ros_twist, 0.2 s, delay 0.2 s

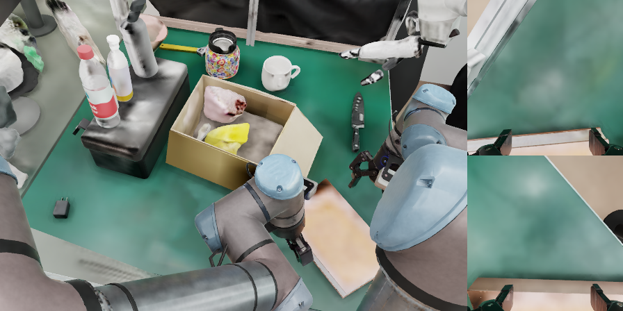R 531 -384 62, -17 23 -96, -85 -53 3, 88. L 416 -182 73, 9 -23 -97, 91 41 -1, 87. Camera 20 -13 888, 62 -5 -78, -3 -100 3

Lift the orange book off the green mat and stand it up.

right_twist: {linear: {x: 0.004, y: -0.006, z: -0.007}, angular: {x: 0.04, y: 0.00, z: 0.04}}
right_gripper: {position: 0.088}
left_twist: {linear: {x: -0.001, y: -0.006, z: -0.018}, angular: {x: 0.00, y: -0.01, z: -0.03}}
left_gripper: {position: 0.087}
